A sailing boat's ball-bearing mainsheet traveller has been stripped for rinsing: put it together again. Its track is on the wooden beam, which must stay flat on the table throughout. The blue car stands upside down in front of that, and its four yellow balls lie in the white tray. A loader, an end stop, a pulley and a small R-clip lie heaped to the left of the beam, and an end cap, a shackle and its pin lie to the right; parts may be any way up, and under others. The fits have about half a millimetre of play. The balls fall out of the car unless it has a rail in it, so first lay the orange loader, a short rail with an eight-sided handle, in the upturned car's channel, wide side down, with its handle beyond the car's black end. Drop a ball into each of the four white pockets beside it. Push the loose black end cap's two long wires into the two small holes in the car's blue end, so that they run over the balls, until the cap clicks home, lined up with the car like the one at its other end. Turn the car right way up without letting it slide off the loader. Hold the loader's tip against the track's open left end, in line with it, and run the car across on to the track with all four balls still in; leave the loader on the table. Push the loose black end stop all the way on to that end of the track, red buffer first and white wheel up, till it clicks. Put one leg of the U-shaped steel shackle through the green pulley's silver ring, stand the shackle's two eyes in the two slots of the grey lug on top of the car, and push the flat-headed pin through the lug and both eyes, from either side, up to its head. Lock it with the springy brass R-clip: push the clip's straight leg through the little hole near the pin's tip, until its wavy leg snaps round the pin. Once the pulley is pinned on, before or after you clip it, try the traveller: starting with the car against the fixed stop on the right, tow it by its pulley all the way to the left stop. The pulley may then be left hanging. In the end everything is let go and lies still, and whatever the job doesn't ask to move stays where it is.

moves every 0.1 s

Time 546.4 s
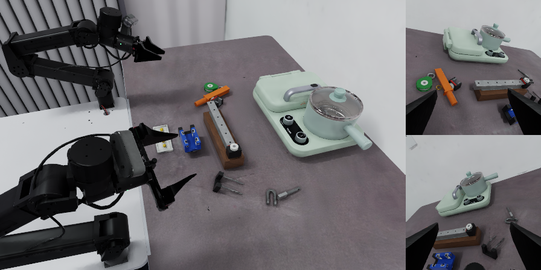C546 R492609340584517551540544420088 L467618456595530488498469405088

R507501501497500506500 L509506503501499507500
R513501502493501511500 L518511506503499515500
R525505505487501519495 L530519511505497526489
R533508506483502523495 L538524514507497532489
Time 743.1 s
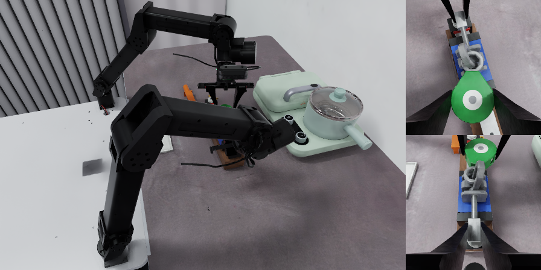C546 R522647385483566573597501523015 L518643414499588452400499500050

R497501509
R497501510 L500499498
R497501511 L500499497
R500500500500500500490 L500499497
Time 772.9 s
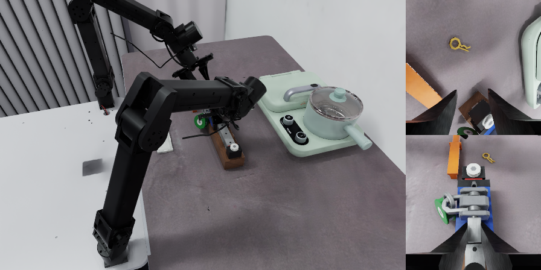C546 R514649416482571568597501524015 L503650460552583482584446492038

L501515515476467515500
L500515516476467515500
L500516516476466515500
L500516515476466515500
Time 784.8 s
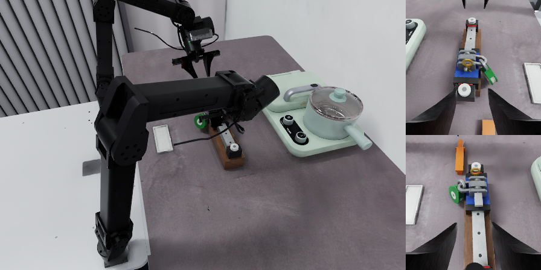C546 R516633397485570570597498523043 L499634447529560425406503466040

R491496480497498503500 L471485526507494504505
R493502490497499503500 L477486521505495504500
R495505497498499502500 L486492510502498503500
R496505498 L493495503
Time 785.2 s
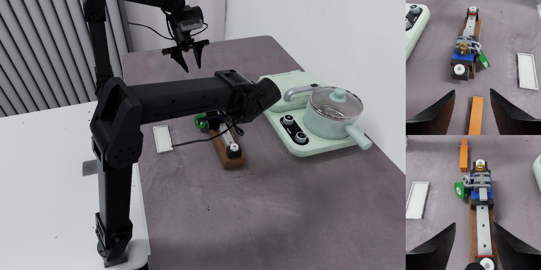C546 R515632394484570569597499524045 L492631455531565431408501460043

R496504498 L498497499
R496504498 L499497498
R496503498 L498497498
R497502498 L498497498
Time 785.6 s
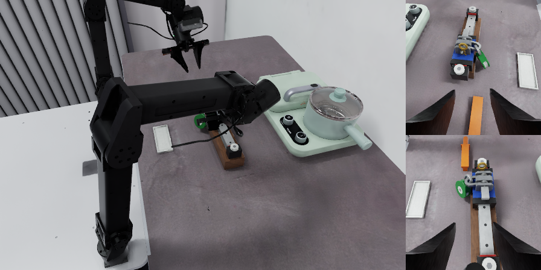C546 R514633393483570569597501524045 L492631455530565431408501461043

L499498499
L499498499
hold
hold
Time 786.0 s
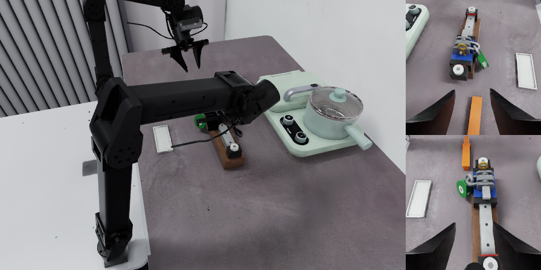C546 R514633393482571569597501524045 L492630455530565431408501461043

hold
hold
hold
hold
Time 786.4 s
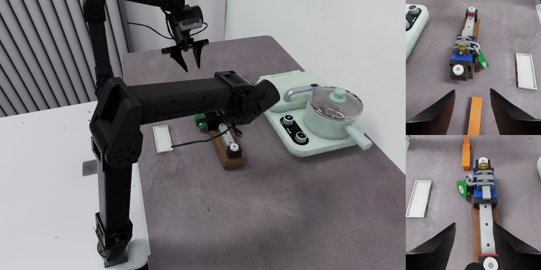C546 R514633393482571569597501524045 L492630455530565431408501461043

hold
hold
hold
hold
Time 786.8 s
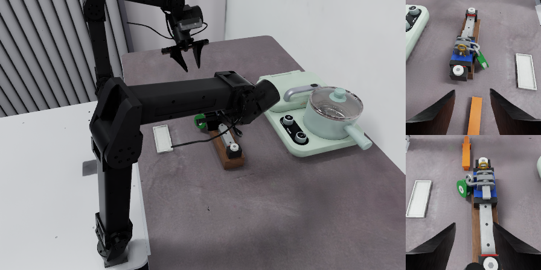C546 R513633393482571569597501524045 L492630454530565430408501461043

hold
hold
hold
hold
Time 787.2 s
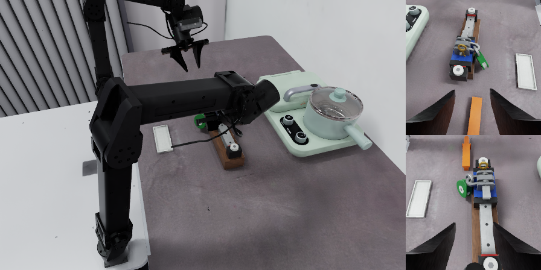C546 R513633393482571569597501524045 L492630454530565430408501461043

done
